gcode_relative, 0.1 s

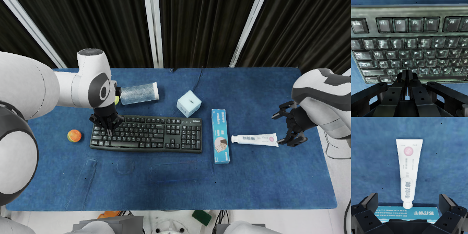R 368 -383 128, -2 34 -94, -100 -1 1, 85. L 389 230 56, -42 2 -91, -6 -100 0, 1. Camera 109 -15 873, 38 -1 -92, 0 -100 1

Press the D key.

T2 G91 G1 X-0.1 Y-0.4 Z-0.9 A0.0 B0.0 C0.0 S0.0
